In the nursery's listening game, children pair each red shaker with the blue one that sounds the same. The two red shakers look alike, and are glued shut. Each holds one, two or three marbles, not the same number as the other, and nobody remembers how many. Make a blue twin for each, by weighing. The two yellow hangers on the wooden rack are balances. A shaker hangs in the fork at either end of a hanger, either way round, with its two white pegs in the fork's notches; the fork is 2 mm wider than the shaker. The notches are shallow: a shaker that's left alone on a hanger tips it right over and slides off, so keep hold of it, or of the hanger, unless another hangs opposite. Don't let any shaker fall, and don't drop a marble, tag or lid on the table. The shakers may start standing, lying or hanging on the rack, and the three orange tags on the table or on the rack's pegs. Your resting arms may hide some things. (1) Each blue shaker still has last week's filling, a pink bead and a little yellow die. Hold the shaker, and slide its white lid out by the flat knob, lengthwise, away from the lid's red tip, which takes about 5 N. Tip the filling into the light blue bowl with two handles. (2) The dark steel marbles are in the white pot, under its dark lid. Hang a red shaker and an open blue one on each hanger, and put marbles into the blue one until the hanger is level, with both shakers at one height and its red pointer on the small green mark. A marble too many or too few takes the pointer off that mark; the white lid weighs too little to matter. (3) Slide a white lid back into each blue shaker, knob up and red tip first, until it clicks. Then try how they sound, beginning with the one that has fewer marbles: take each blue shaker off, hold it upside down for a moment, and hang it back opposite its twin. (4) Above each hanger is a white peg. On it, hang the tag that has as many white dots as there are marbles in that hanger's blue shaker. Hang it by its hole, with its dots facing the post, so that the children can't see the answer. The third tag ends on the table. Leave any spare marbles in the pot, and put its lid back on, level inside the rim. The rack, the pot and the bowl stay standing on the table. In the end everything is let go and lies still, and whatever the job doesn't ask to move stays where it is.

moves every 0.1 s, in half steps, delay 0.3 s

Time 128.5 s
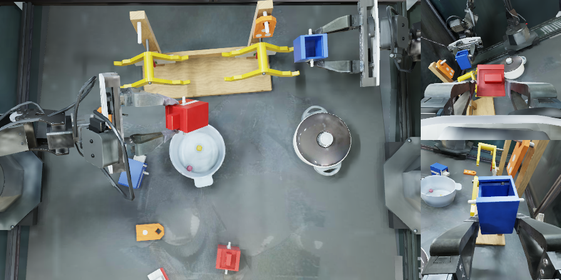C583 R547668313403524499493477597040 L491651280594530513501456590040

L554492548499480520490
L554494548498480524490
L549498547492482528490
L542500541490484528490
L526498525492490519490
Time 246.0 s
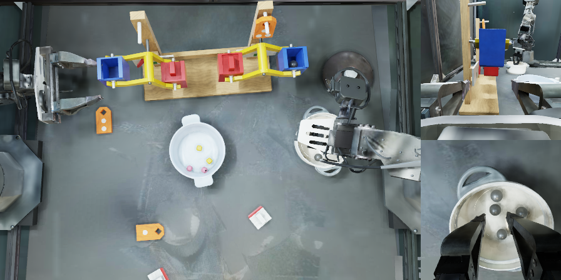C583 R561704276497599517599506484026 L448683303599494508492503600059

R500514503
R500512503
R502514501
R502510501
R502504501
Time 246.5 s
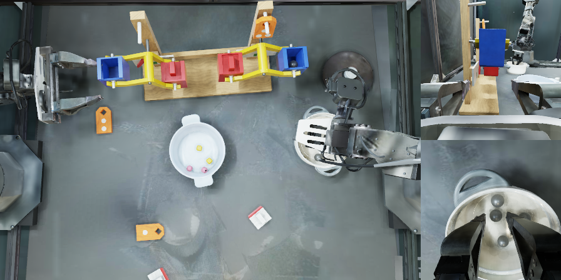C583 R560708277497599517599506484026 L448683303599494508492503600059

hold
hold
hold
R503500500500504500474
R503500500500504500474
R503500500500502500483
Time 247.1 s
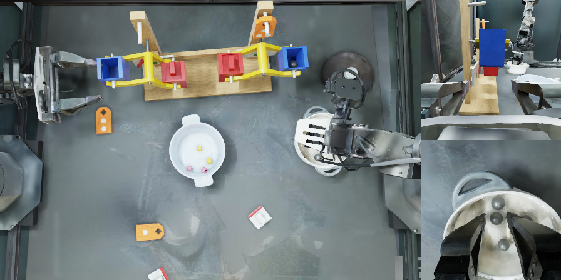C583 R560709277497599517599506484026 L448683303599494508492503600059

R503500500500500500483
R500500500500500500483
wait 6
R503492497
R501482496
R501484496
R496488499
R494492498
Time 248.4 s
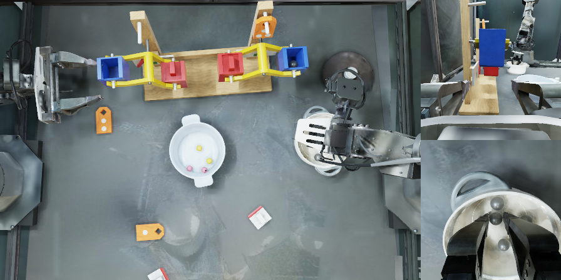C583 R561709277497599517598506482017 L448683303599494508492503600059

R493492499
R493492499
R493492499
R493492499
R493492499
R493494499
R493494499
R493494499
R493494499
R493494499
R494476498
R495460493
R494444492
R492436488
R492432488
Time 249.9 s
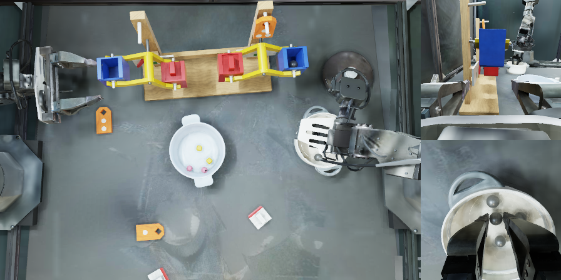C583 R562707277498599517598505481017 L448683303599494508492503600059

R492430488
R485438496505492507490
R476444503509486511490
R457448513512480513490
R441450521514476512490
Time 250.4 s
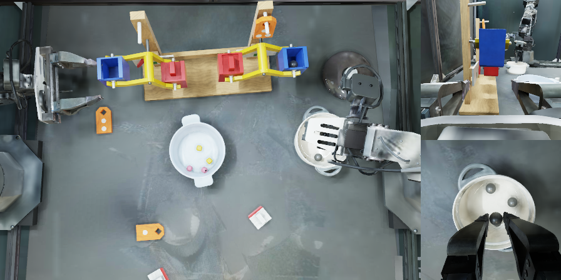C583 R563696275498599517598505481017 L448683303599494508492503600059

R430454524515474510490
R427458524513476509490
R422460523513476509490
R422460523515476507490
R421460522516478509490
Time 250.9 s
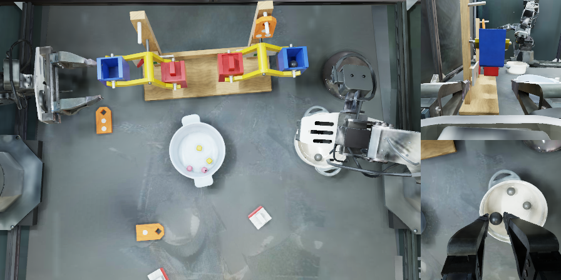C583 R555686278490597524599512495017 L448683303599494508492503600059

R422460521516478509490
R421460522516478509490
R419462521515478507490
R418462520513480509490
R419462518515480510490
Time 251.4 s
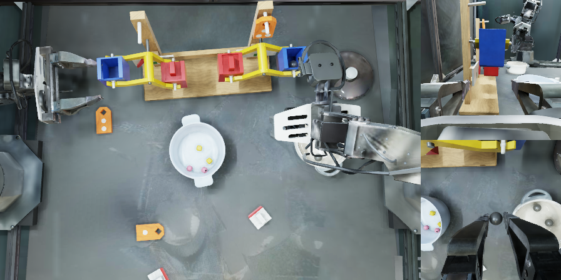C583 R540679284481593532598515514017 L448683303599494508492503600059

R419460518515480510490
R419460518516480509490
R416458518516480509490
R418460517516480509490
R418460517518480510490
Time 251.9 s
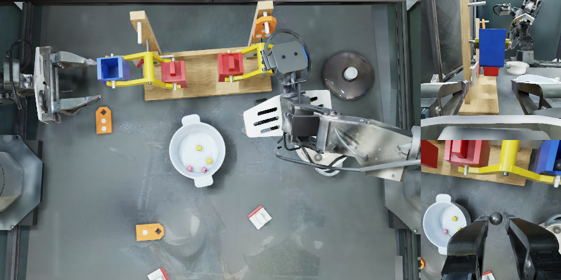C583 R525674288473589537594517528017 L448683303599494508492503600059

R416460515518480510490
R416456513518480510490
R416456513518480510490
R416454513518482513490
R416452513518482513490
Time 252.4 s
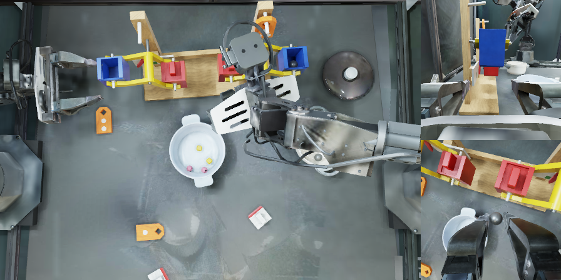C583 R510669293465583543589516543017 L448683303599494508492503600059

R416452513519482511490
R417452511519480511490
R417450508519480511490
R417448508519482511490
R417446508521482512490
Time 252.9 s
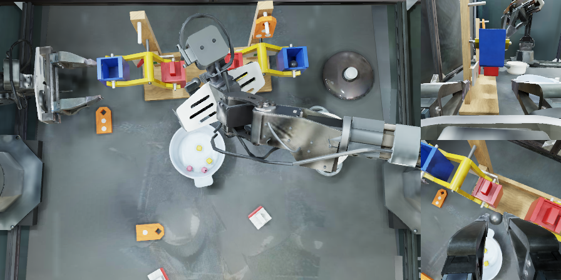C583 R496665297457577548583513554017 L448683303599494508492503600059

R415446507521482512490
R417446508521482512490
R417444508522482514490
R417442505522482514490
R421440504521482515490
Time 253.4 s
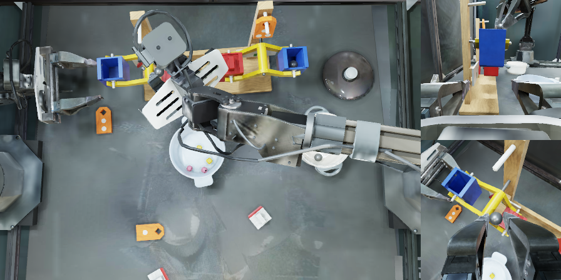C583 R478660301447567552574507566017 L448683303599494508492503600059

R444450497515486513490
R451450495515488513490
R451448495515488513490
R453448497514488512490
R467460493509492511490
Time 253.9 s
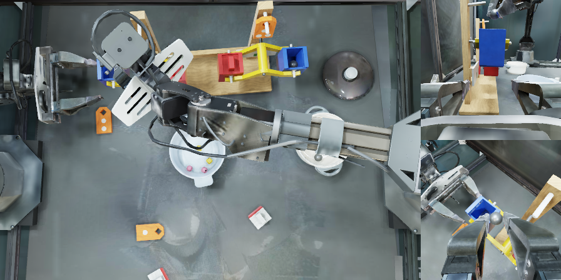C583 R464656304439558554567501574017 L448683303599494508492503600059

R481472492505496510490
R489478491504496508490
R492482488502498507490
R493484489502498507490
R495488490500498506490
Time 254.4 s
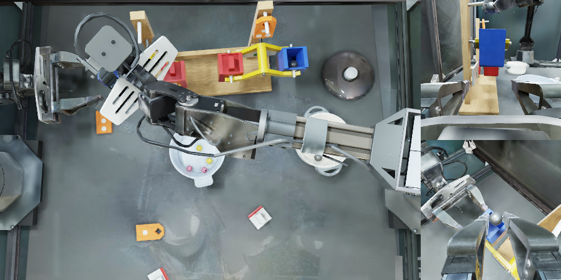C583 R458655305435553554563498578017 L448683303599494508492503600059

R495488488500498506490
R496488489499498507490
R495484490500498506490
R495478490500498506490
R495474490500498506490
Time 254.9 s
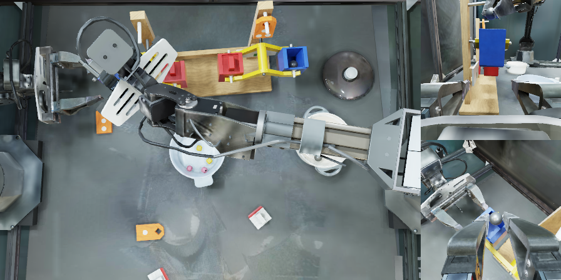C583 R458658305435553555563498578017 L448683303599494508492503600059

R495472490502498507490
R495472490502498507490
R495472490500498506490
R496472489500498506490
R495472490500498506490
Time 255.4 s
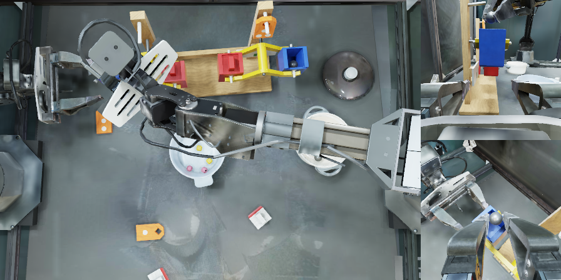C583 R458659305435552555563497578017 L448683303599494508492503600059

R495472490500498506490
R495472490500498506490
R495472490500498506490
R495470490500498506490
R495470490500498506490
R496468492502498507490
R495468490502498507490
R495468490502498507490
R495468490500498506490
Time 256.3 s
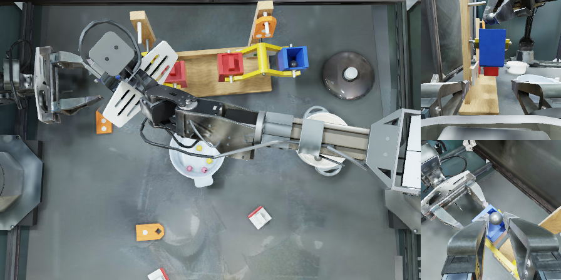C583 R458659305435553554563498578017 L448683303599494508492503600059

R495468490500498506490
R495468490499498507490
R495466490501498508490
R495466490502498507490
R496466492502498507490
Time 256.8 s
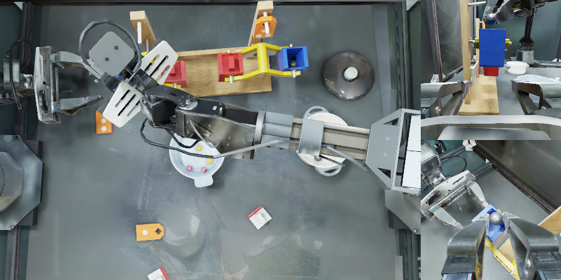C583 R458660305435553554563498578017 L448683303599494508492503600059

R495466490502498507490
R492468488500498506490
R489468482499498507490
R487468481499498507490
R487464484501498508490
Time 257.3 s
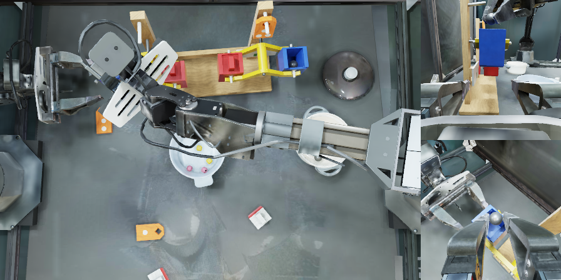C583 R458659305435553554563497578017 L448683303599494508492503600059

R489460485501498508490
R491462489502498507490
R492460491501498508490
R492460491501498508490
R492460491502498510490
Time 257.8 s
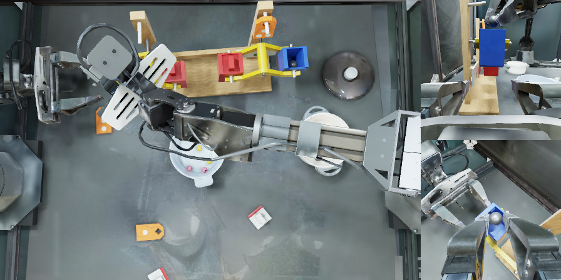C583 R458660304435553554563497578017 L448683303599494508492503600059

R492460491502498510490
R492462491501498508490
R493464489501498508490
R493464489501498508490
R493464489501498508490
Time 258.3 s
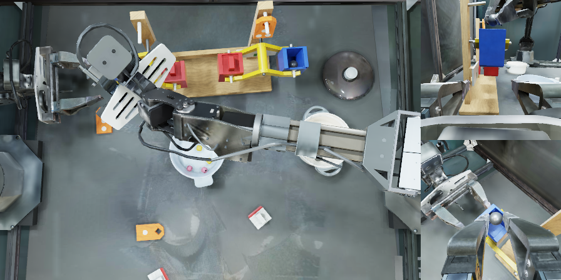C583 R457660304435553554563497578017 L448683303599494508492503600059

R493464489500498506490
R493464489499498507490
R493464489501498508490
R492462491501498508490
R492462491502498507490
R493464489502498507490
R493462489501498508490
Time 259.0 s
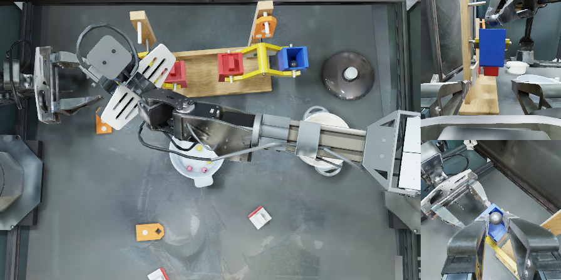C583 R457660304435553554563498578017 L448683303599494508492503600059

R493462489501498508490
R493460489501498508514
R492462491501498508509
R493464489502498507506
R493462489501498508500
R493462489501498508500
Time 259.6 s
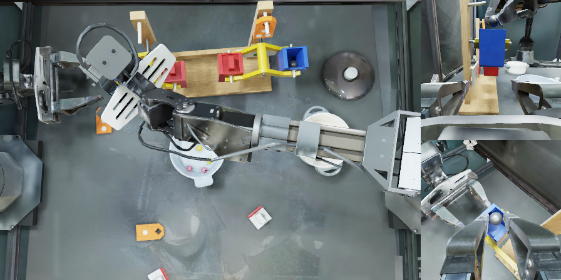C583 R457660304435553554563497578022 L448683303599494508492503600059

R493464489501498508500
R493462489501498508500
R493464489501498508500
R493452489501498508500
R493438489501498508500
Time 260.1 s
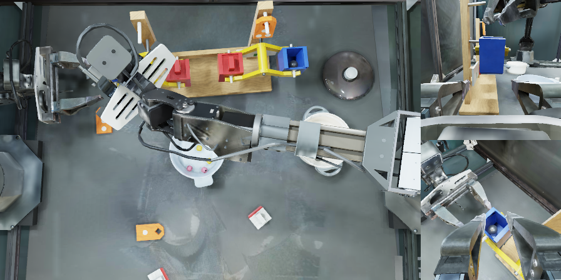C583 R457660304435553554563497578026 L448683303599494508492503600059

R493426489501498508500
R493420489501498508500
R511436478495502509500
R530456468489506507500
R546466458485510506500
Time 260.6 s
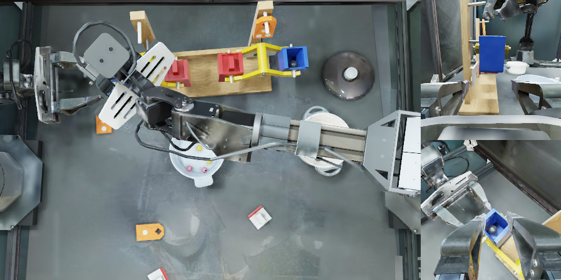C583 R457658304435554554563497578026 L448683303599494508492503600059

R557466454483512504500
R562470455483512504500
R563474456483512504500
R563476459486512504500
R564478462486512504500
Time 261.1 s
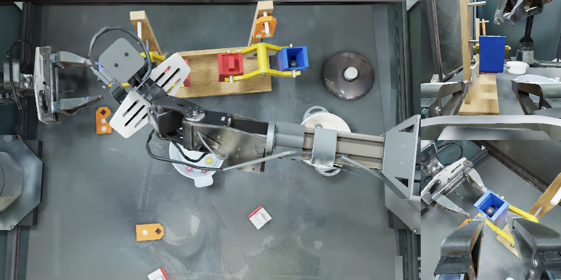C583 R465659299441561553569502573026 L448683303599494508492503600059

R565482461486512504500
R564484462486512504500
R565486463487512502500
R565488466489512501500
R565490466489512501500
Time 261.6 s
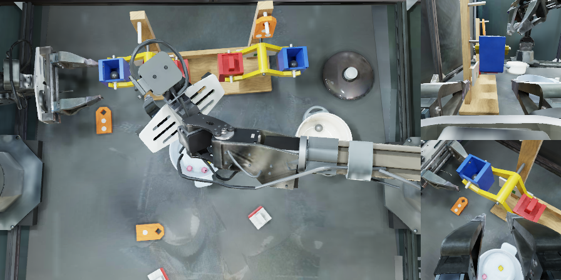C583 R480663292449569552576508564026 L448683303599494508492503600059

R567492468489512501500
R566494469490512502500
R564496471490512502500
R564500471492512501500
R566502472492512501500
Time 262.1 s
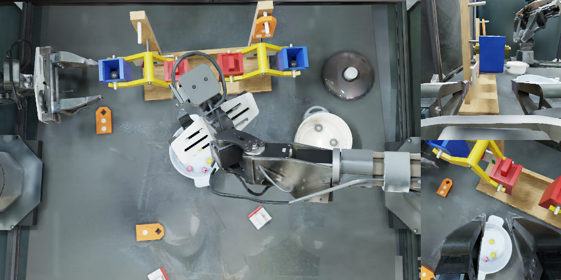C583 R495667286458576550583510555026 L448683303599494508492503600059

R566502472492512501500
R566502475492512501500
R568504476493512499500
R566506478493512499500
R566508478493512499500
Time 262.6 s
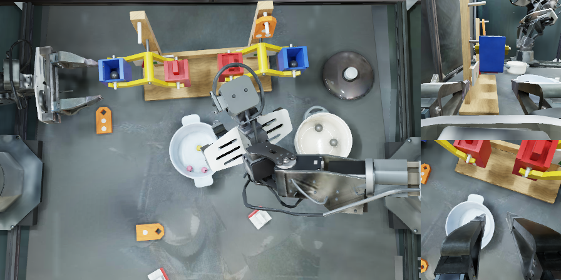C583 R510672281466580549589510545026 L448683303599494508492503600059

R566508478491512498500
R568510479493512496500
R568514482494512498500
R566514480494512498500
R568516482494512498500
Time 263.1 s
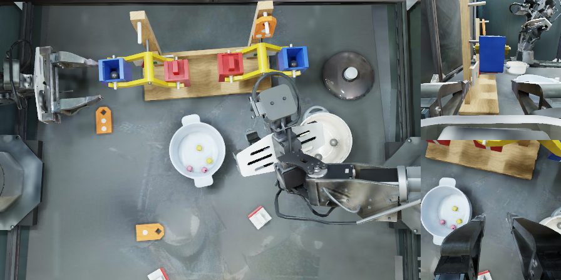C583 R526676277475584547593508535026 L448683303599494508492503600059

R568518482494514495500
R567518483494514495500
R567520486495514496500
R568522484495514496500
R570522486494516495500
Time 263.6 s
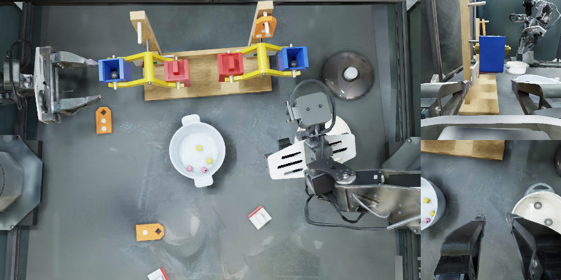C583 R540681274483587546597506525026 L448683303599494508492503600059

R564522486494516495500
R543514492495510496500
R534514494497512497500
R532516496497516497500
R531516497498516496500
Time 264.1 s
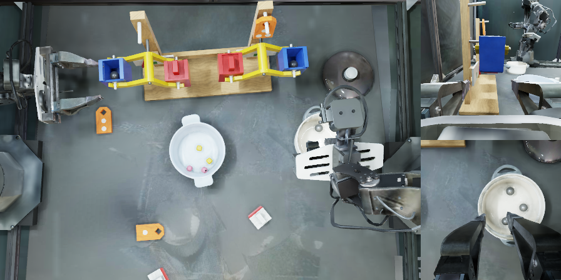C583 R555686271492590544599502513026 L448683303599494508492503600059

R520510498498512496500
R507508504500514497500
R501510508500518497500
R498508509501516498500
R494506508502508501500
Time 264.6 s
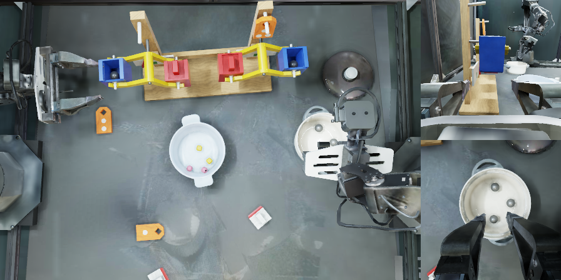C583 R562689270499591542600500502026 L448683303599494508492503600059

R491508508
R492510509
R494510510
R497510510
R499506507
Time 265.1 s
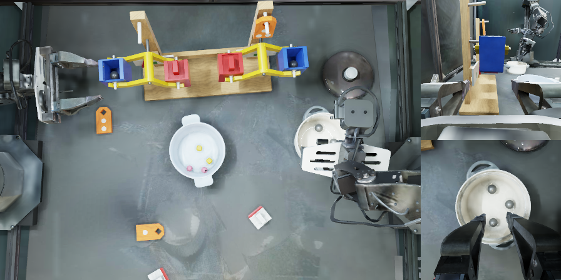C583 R562692272503591542600499496026 L448683303599494508492503600059

R502504504
hold
hold
hold
hold
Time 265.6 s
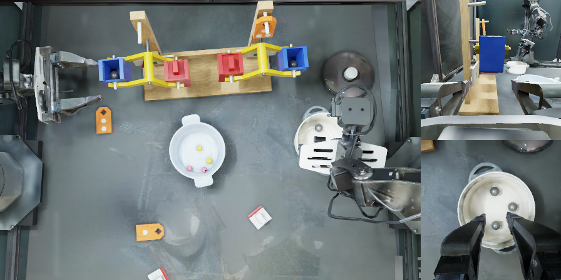C583 R561693273503591542600499495026 L448683303599494508492503600059

R502514510503510500500
R503526515504516501500
R504534519504516501500
R503536521503512500500
R503536521501506498500
R504536519
R502524513
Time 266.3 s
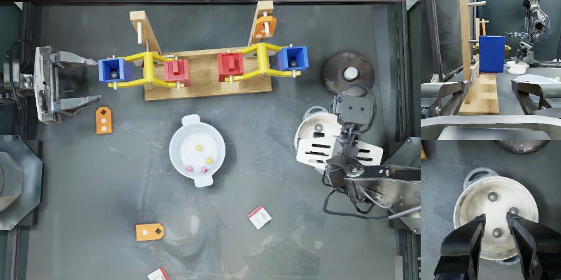C583 R562698275506590544599500487026 L448683303599494508492503600059

R502522510
R502522510
R504522511
R502516510
R502514507
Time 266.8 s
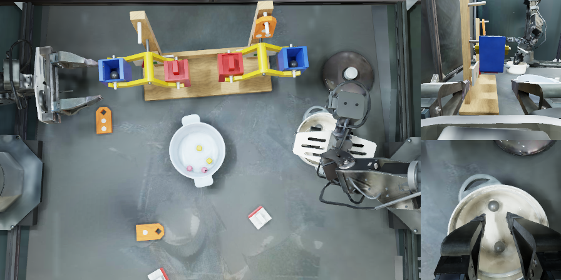C583 R562704279507589544599499485026 L448683303599494508492503600059

R502512507
R503512505
R503512505
R503514505
R503508505
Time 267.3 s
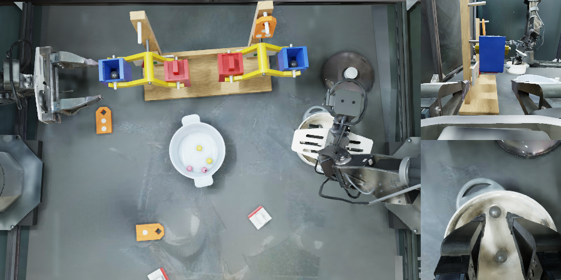C583 R562708281507589544599500485026 L448683303599494508492503600059

R503504503
R504502501
hold
hold
R502500501500500500474
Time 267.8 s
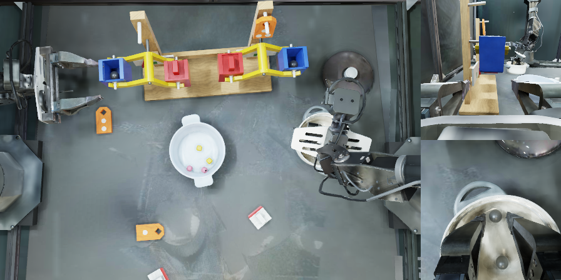C583 R562709282507589544599500485026 L448683303599494508492503600059

R503500500500502500474
R500498500500502500483
R500498500500500500483
R502500501500500500483
hold
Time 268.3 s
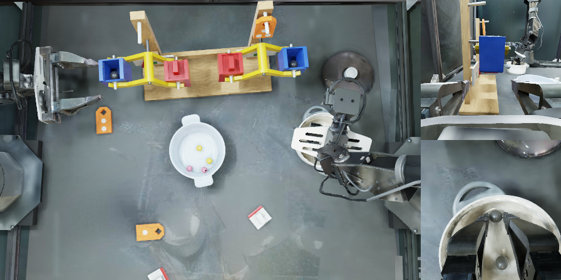C583 R562710282507589544599500485017 L448683303599494508492503600059

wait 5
R501492496
R499484492
R499484492
R495490493
R494494495
R492494494
R492494494
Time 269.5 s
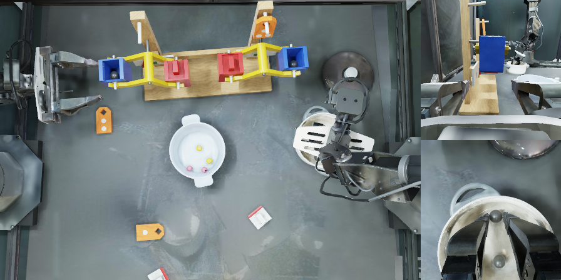C583 R563708282508589544599499483017 L448683303599494508492503600059

R491494495
R493494496
R493494496
R493494496
R493496496
R493496496
R493496496
R494496495
R492480488
R491466482
R489452475
R489444473
R489440470
R489440470
R484452479498492506490
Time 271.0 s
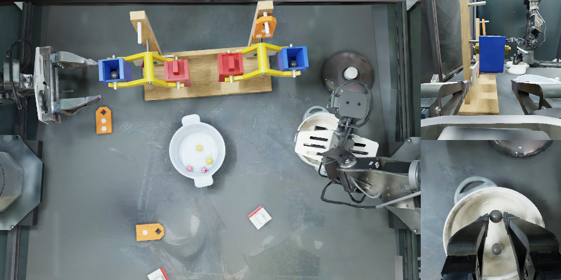C583 R563703278508589544599499484017 L448683303599494508492503600059

R482464487495486512490
R460466500498478514490
R443466509501474514490
R429464516504474514490
R424462519507476514490
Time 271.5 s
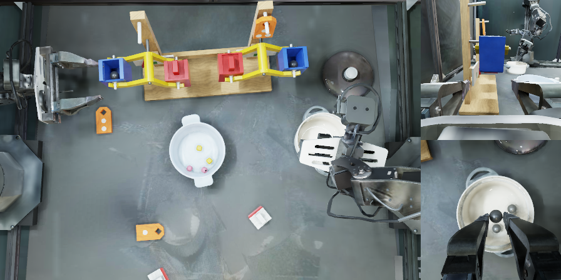C583 R561693274503590543600502490017 L448683303599494508492503600059

R422460521508476512490
R422462521509478511490
R421462522509478511490
R422462523509478508490
R422462523509480508490
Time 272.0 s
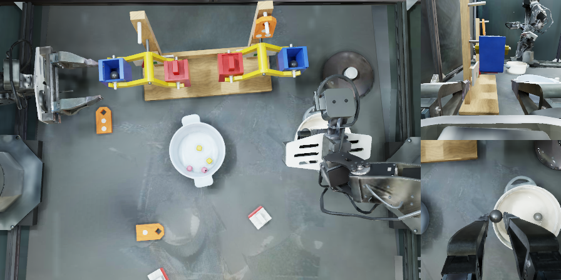C583 R548686276486588545599510511017 L448683303599494508492503600059

R422462523511480509490
R422462523511480509490
R421460522511480509490
R422460523512482508490
R421458525513482509490
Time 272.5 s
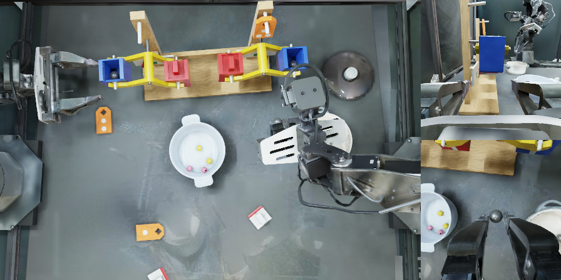C583 R533679281474584548595514528017 L448683303599494508492503600059

R421460525513482509490
R421460525513482509490
R421458528513482509490
R421458528513482509490
R421458528513484509490
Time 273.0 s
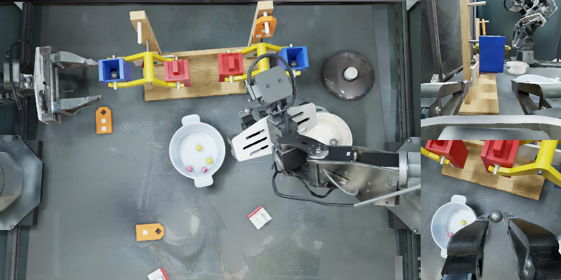C583 R518672285464579550589514543017 L448683303599494508492503600059

R421458525513484509490
R421456525513484509490
R420454526515484510490
R421456528516486509490
R420456526516486509490
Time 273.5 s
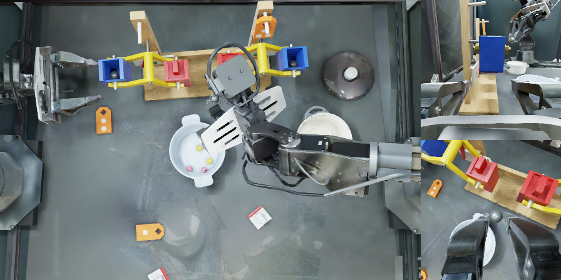C583 R504667289455573552583512554017 L448683303599494508492503600059

R421454528515486510490
R421454528513486509490
R421454528515486510490
R421454525515486510490
R421458525515486510490
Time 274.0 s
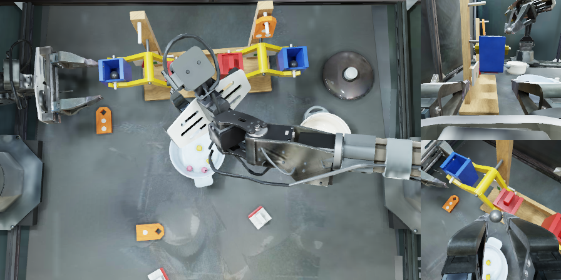C583 R487661295446565554575507566017 L448683303599494508492503600059

R418456525515486510490
R420460526515488510490
R424460525514490512490
R447464516509494511490
R456466515508494509490
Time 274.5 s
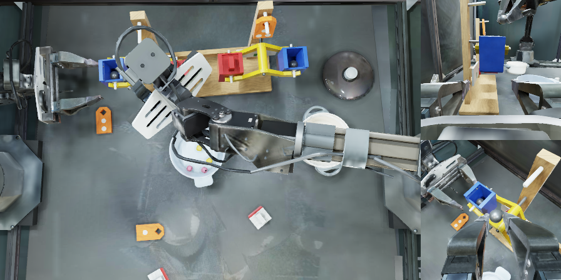C583 R471657300439558554567501574017 L448683303599494508492503600059

R456464515508494509490
R460466513505494510490
R475476511502496510490
R486484507502498510490
R494488508502500507490
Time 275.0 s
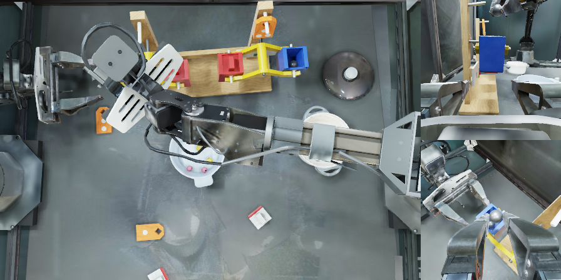C583 R461656302435554554563497578017 L448683303599494508492503600059

R496492505500500506490
R497496503
R499496504500500506490
R497494503499500507490
R497496503500500506490
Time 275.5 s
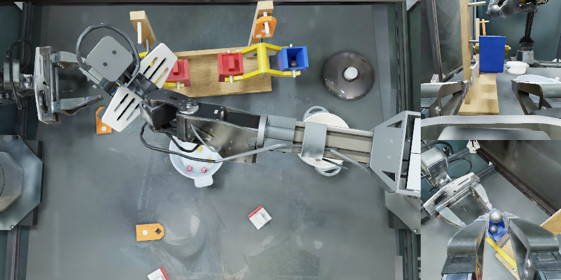C583 R458658303433552554561497579017 L448683303599494508492503600059

R499492504
R499484504
R497480503499500507490
R497478503499502507490
R499478504
